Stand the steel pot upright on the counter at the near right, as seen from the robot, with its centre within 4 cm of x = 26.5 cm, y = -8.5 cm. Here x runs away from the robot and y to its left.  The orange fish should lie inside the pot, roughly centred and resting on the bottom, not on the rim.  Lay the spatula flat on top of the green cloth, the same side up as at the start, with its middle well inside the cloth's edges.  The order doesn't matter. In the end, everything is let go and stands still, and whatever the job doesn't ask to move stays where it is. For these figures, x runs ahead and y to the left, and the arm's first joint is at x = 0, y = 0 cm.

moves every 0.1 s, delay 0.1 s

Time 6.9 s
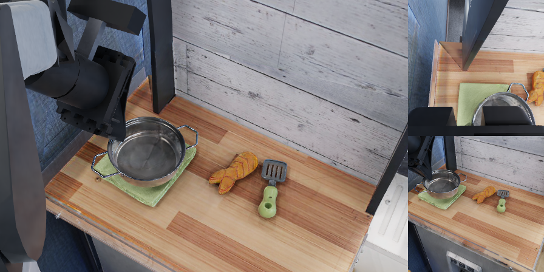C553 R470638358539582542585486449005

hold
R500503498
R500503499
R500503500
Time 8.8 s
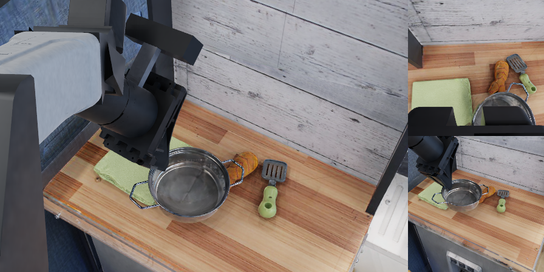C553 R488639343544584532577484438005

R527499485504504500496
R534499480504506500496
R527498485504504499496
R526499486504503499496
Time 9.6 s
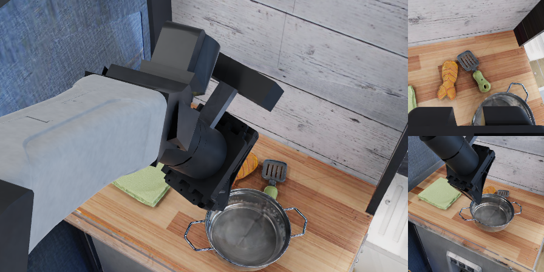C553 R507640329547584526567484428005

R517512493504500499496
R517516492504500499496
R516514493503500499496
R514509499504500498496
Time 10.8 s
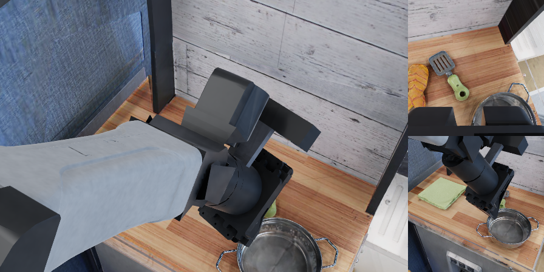C553 R514647325549582528567486427005

R500511498500501501524
R500510497500501501520
R500509497
R500509497
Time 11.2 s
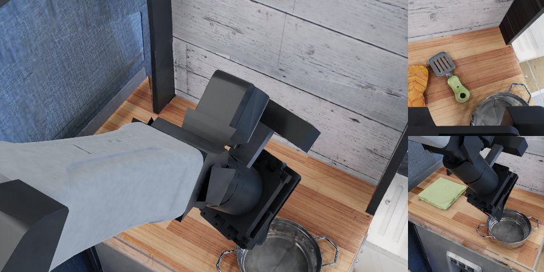C553 R514648325549582529567486427028

R499508497
R499504499
hold
hold
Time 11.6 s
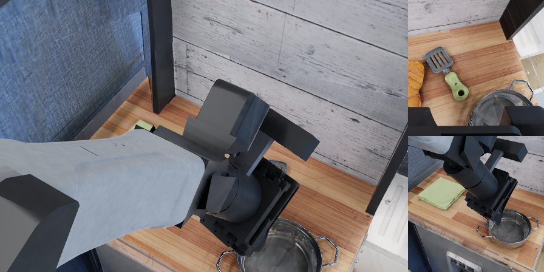C553 R514650324548583528566486427028

hold
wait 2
R498484501
R496467503
R488462514503500500507
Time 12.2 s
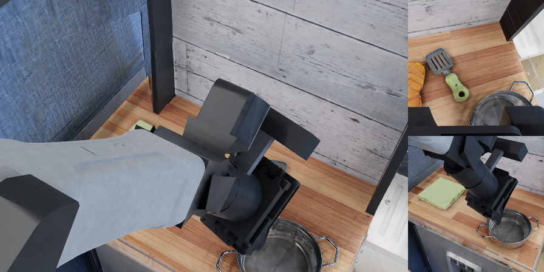C553 R513649324548584527566486427028

R481460527508500500507
R476469529509500500505
R480480517505502501500
R485486512504504501507
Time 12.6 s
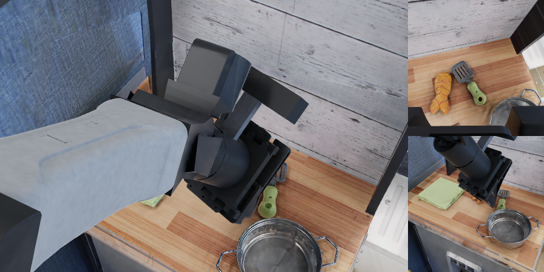C553 R508641334546581536569493428035

R488487513504504500507
R488488515504503499500
R490488515504503498500
R493490514503503498500
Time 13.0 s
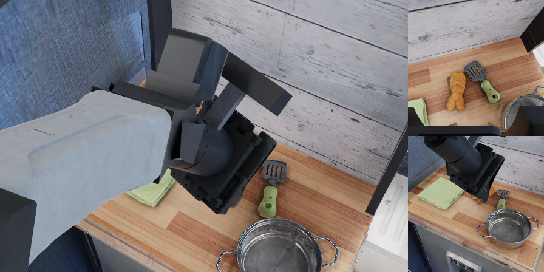C553 R504640337545580539568497427043

R496491513503503498500
R497491513503503498500
R497490513504502498500
R497489515504502497500
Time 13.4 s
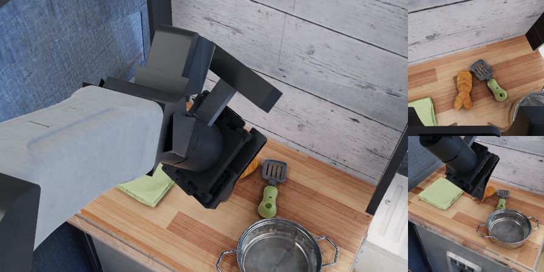C553 R502641338545581538567498426043

R497489516505502497500
R499489515504502497500
R502488513504502497500
R503488511504501497500
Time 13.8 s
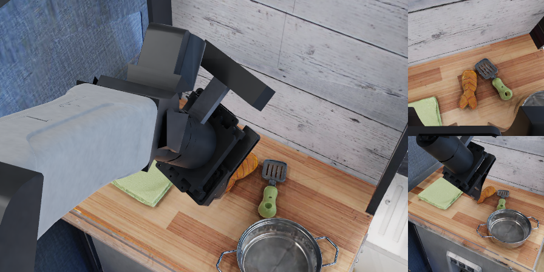C553 R500641340545580539566499425043

R503487511504501497500
R503488510504501497500
R503488510503501497500
R502489509503501497500
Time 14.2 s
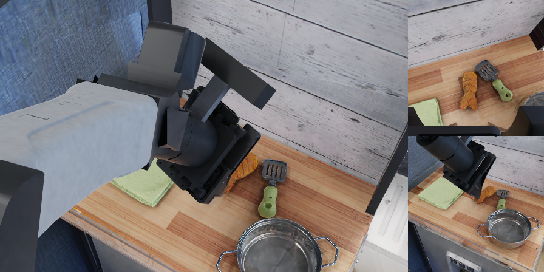C553 R501640341546579540566499425043

R501492506
R500498501
hold
hold
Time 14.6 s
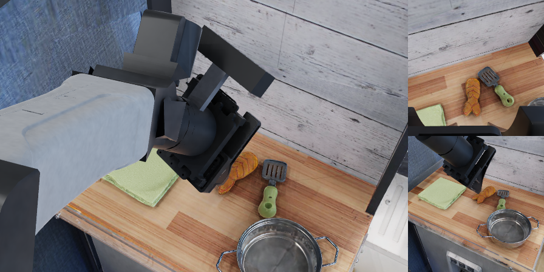C553 R501638343548577541566500424043

hold
hold
R510504509
R520506519499502501500
R526508527
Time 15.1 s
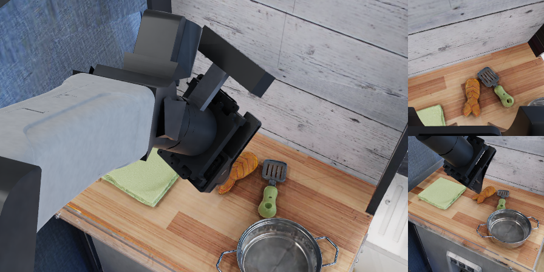C553 R503639344548578540565499424043

R522504522
R515508516
R510512512
R509515511
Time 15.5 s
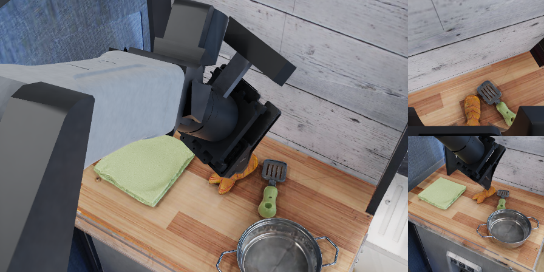C553 R508641350550578538563498422043

R507516508
R505513506
R503512505
R502514501
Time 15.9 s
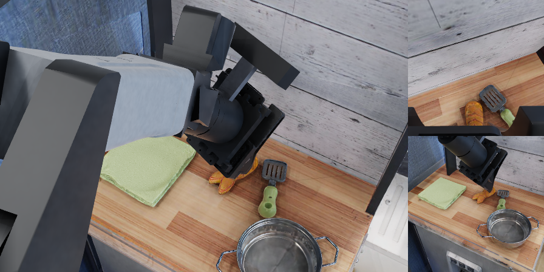C553 R510644352550577539563499422043

R501517498
R500520495
R499522492498498502500
R499520492497498502500
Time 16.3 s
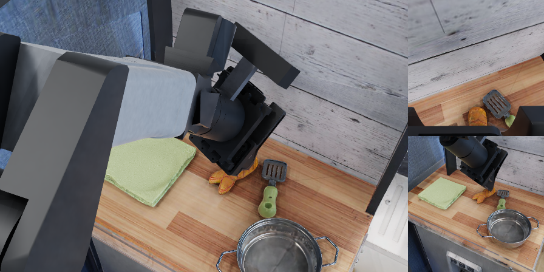C553 R510646353551576541563500422043

R499516492497498502500
R500513494498498502500
R500511494498498502500
R499512492497498502500
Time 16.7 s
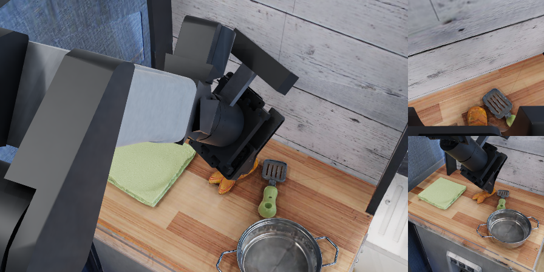C553 R511647354551576541563501422043

R499512491497498502500
R499511492497498502500
R499507495498499502500
R500503499
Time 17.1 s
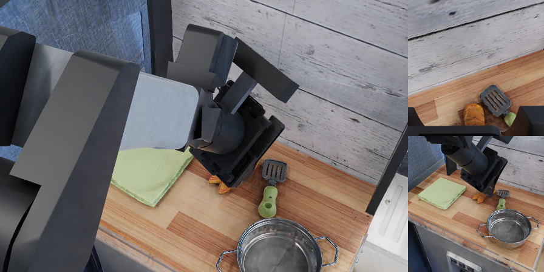C553 R510650351549578540564500423043

hold
hold
hold
hold
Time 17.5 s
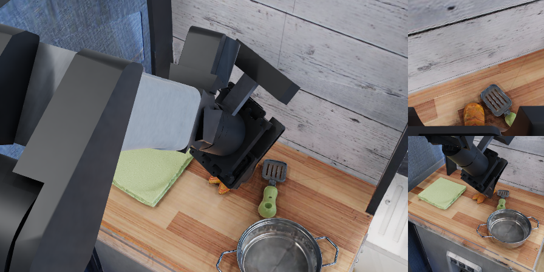C553 R510650352548578540564500423043

R500500500500500500493
R500500500500500500493
R500500500500500500487
R500500499499500500487
R500500500500500500487
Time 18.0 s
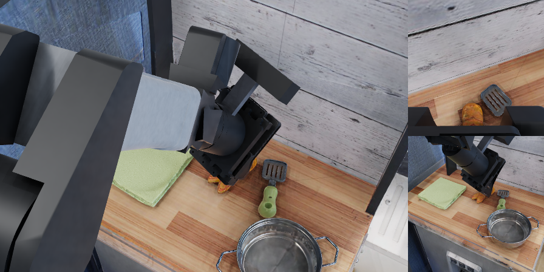C553 R510650352548578540564500423019

R500500500500500500489
R500500499500500500493
R500500500500500500490
R500500500500500500494
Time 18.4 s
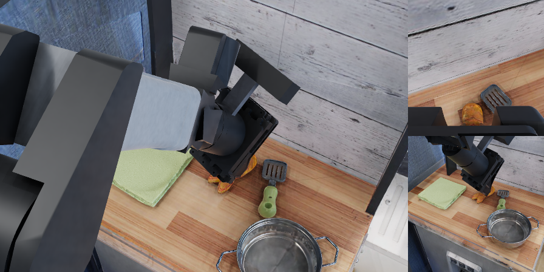C553 R510650352548578540564500423016

R500500500500500500494
R497476495507500497494
R494453489514500495490
R494453491514500495490
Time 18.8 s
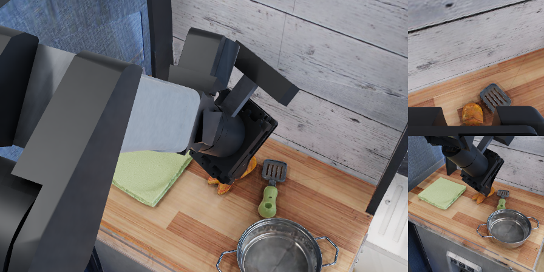C553 R509649349549577542564501423016

R498461500512500496490
R499482503505500498490
R498496499
R498497499
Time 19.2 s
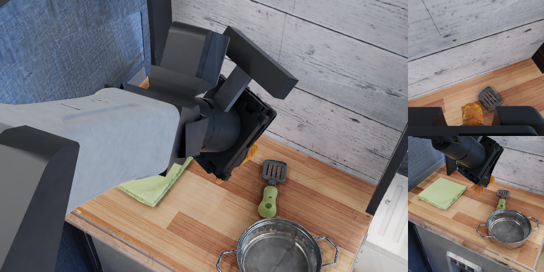C553 R509640349552570549564507424016

R498497499
R498497499
R498497499
R499497499
R499497498
R499497499
R499497499
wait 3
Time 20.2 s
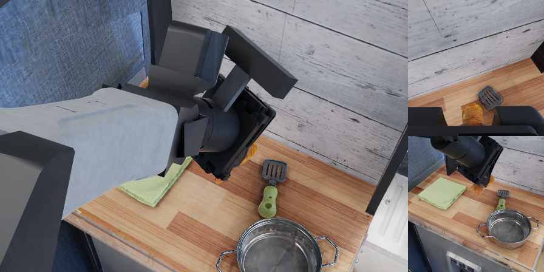C553 R509639349552570549564506424016

hold
hold
hold
hold
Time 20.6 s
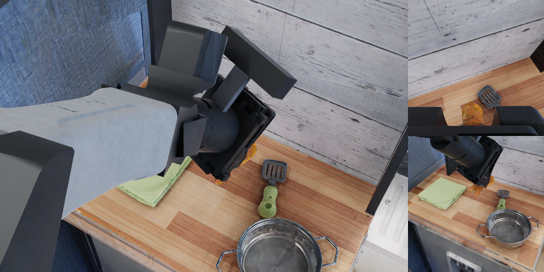C553 R509639349552570549564506423016

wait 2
R508497488499500500490
R515495475497500501490
R518495466496499501490
R520500458493498503490
R515507455490496504490
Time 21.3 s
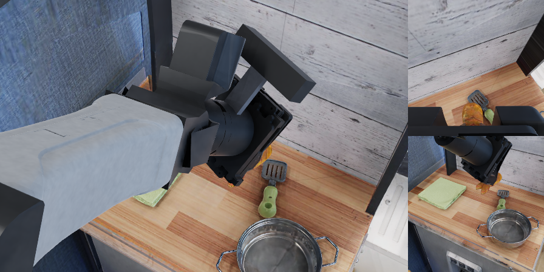C553 R515633342556568548560506421016

R511510457489494505490
R510511456490494505490
R510511456490493506490
R509511458491494506490
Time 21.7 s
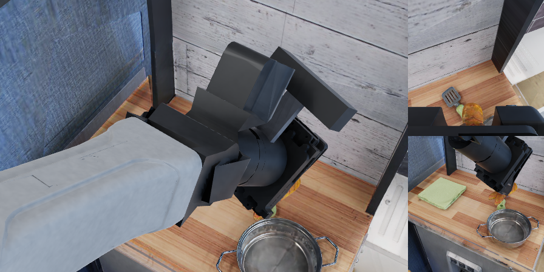C553 R522633329555572542559502419016

R503522468492493505490
R497531478494492505490
R493537485496493504490
R498532491499494502490
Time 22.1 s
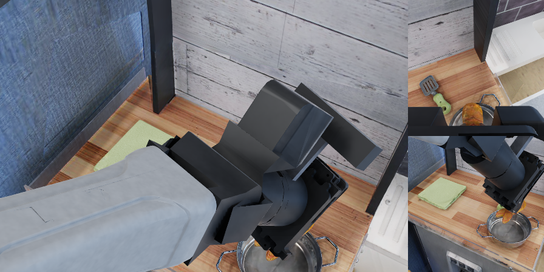C553 R522639319550578537561499420016

R503521498501495500490
R507516504502496499490
R507515506503496499490
R505517504502497500490
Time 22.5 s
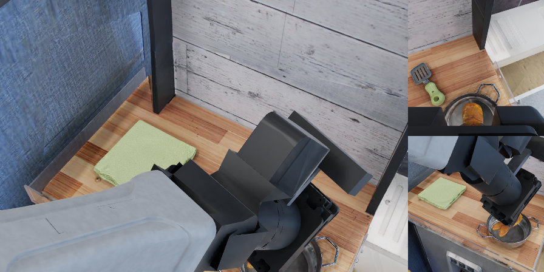C553 R522643318549578538562499422016

R503518502501497500490
R503517503
R503517503
R503516503
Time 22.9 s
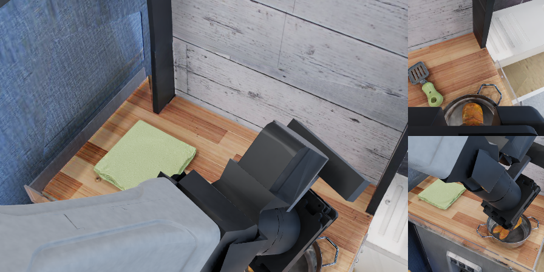C553 R522646317549578538562499422016

R503513502
R502510502
R502508502
R502508502
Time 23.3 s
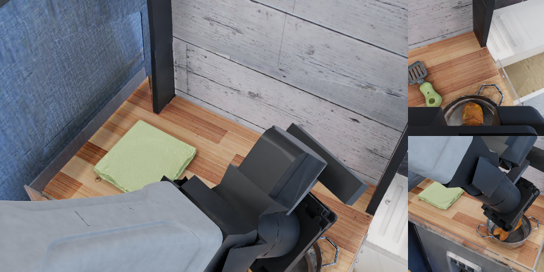C553 R522647318550578539562499422016

R501509501
R501509501
R501508500
R501504501
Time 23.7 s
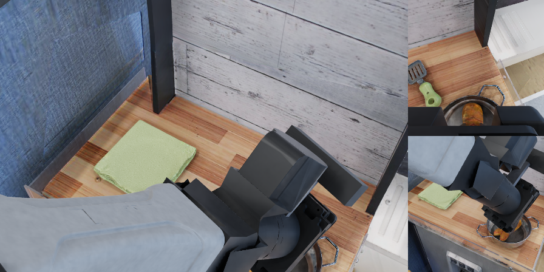C553 R522649318549578539563500423016

R501501502
hold
hold
hold
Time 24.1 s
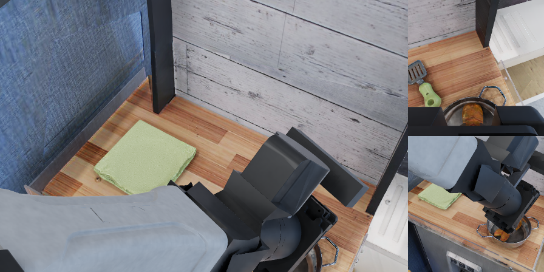C553 R523649318549577541564500423016

R499501498
R499501498
hold
R499501499500500501519
R499500499500501501519
R499500499500501500517
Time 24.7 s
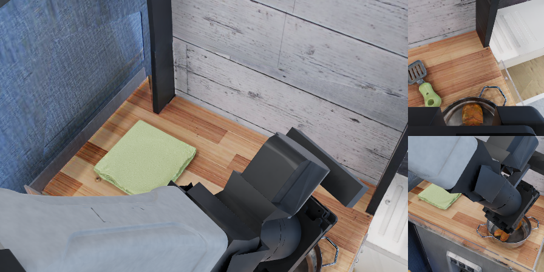C553 R523649318549577541564500423036

hold
hold
hold
hold
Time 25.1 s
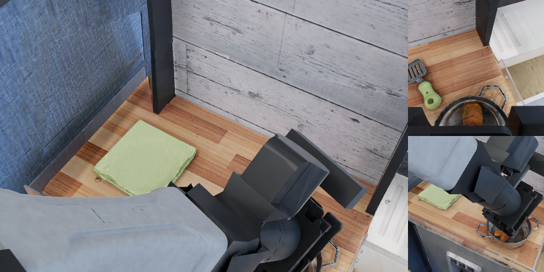C553 R523650318548578541564500423035

R500478500
R500457500
R499455505499492501500
R500461512499484500500
R495481512496477502500
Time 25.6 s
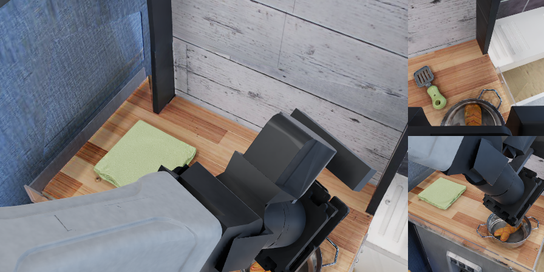C553 R524638321549576544567500426035

R488495508493473505500
R488499510493471505500
R490497513494470504500
R493495511497477503500
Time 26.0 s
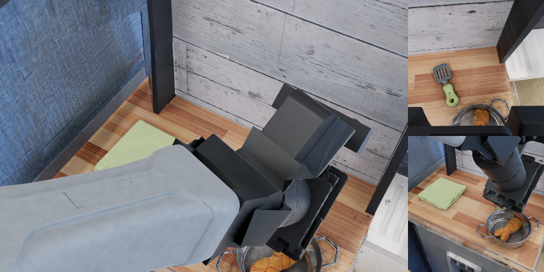C553 R521638324532580550585499447035

R494494511497479502500
R495495510498480502500
R495496511497480502500
R495496511498480502500
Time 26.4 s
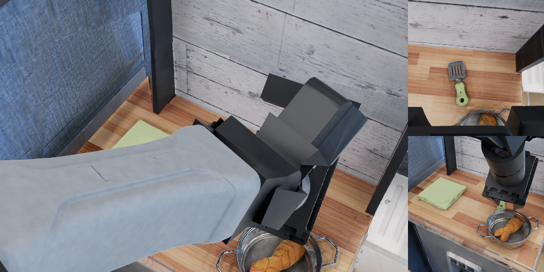C553 R520638326522582553592500461035

R495496511498481502500
R495496511498481502500
R496496510498484501500
R496495508499488501500
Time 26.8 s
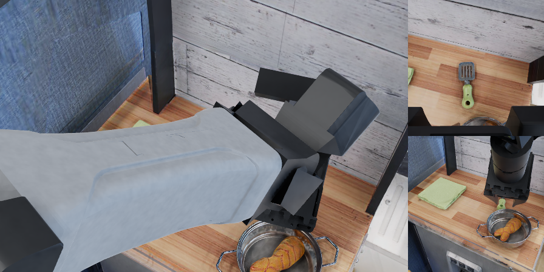C553 R520638328513583554597501475035

R496495505499492501500
R497495504500495501500
R499495504500496500500
R499495505500496500500
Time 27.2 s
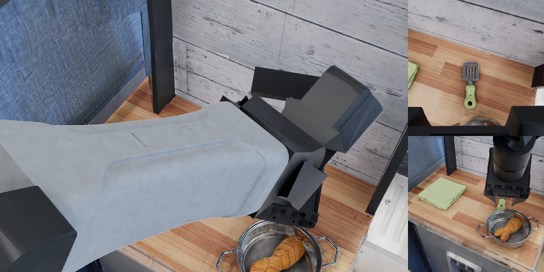C553 R519638328511584554598501479035

R499495504500497500500
R499496504
R499497503
R498499502
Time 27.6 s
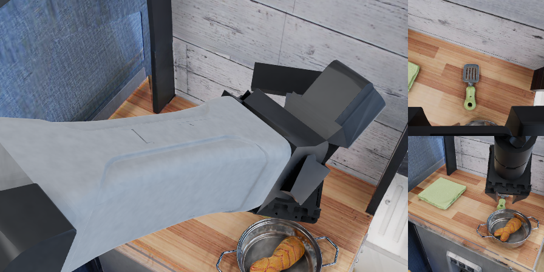C553 R519637329510583554598501481035

hold
hold
hold
hold
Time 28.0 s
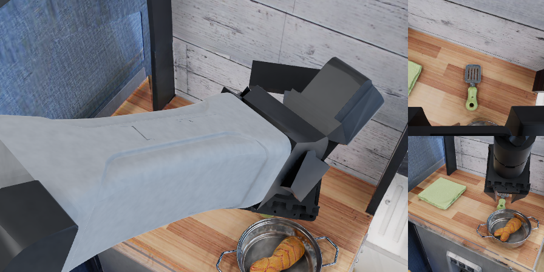C553 R519637329509584554598501482035

hold
R502504514500503500500
R504508527500505500500
R506509533501507500500
R511511529502508497500
R515511522503508495500
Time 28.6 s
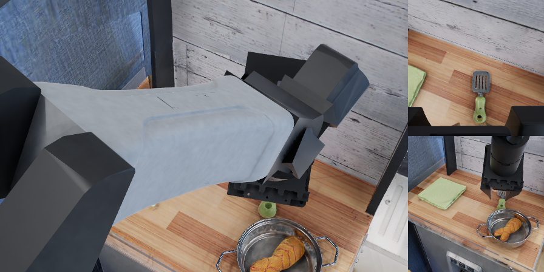C553 R516642337504585552598506483035

R516509517503507495500
R515509513504506495500
R513509509504505495500
R512509507503505495500
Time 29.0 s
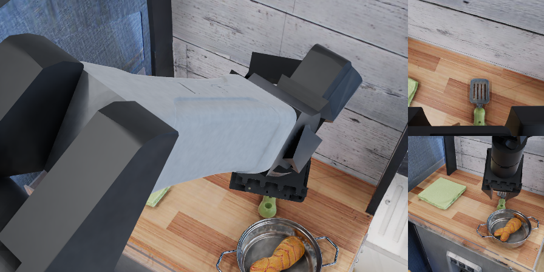C553 R518645340507585553598504480035

R509511503502504496500
R506514500501504497500
R504516498500504498500
R504517497500504498500
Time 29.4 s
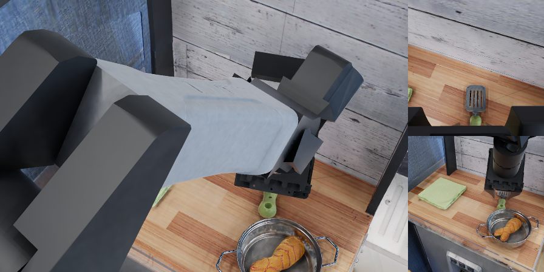C553 R519647341508584554598503480035

R504514497500504498500
R504511497500504498500
R505507498500504497500
R505507498500504497500
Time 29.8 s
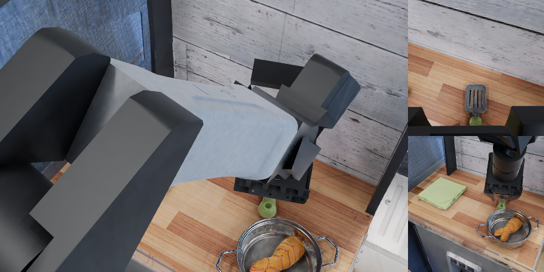C553 R520648341508584554598503480035

R504507497500504498500
R503507497500504498500
R502506497500503499500
R502503498
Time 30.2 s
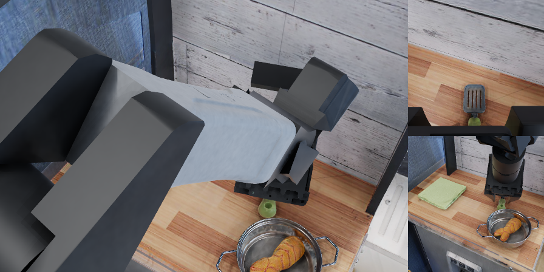C553 R520650341510584554597502478035

R502501500
hold
hold
hold
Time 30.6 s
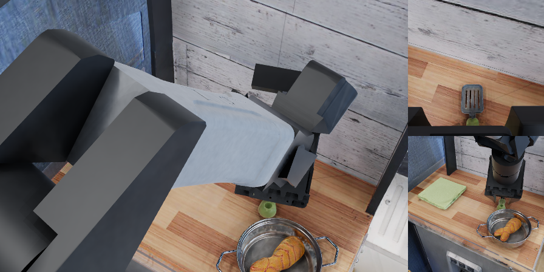C553 R520650341512583554597501477035

hold
R499500499499500500465
R500500499499500500465
R500500499499500500480
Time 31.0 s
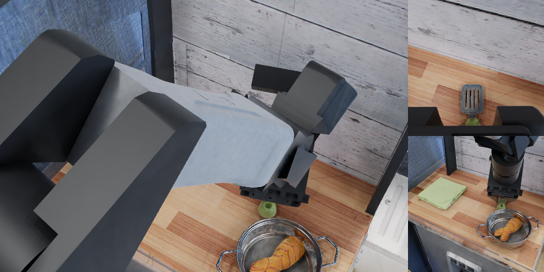C553 R521650341512583554597501477015

R499500499500500500486
R499500499500500500486
R499500499500500500486
R493479496505499496490
R487457493511498491490
R488459494511498492490
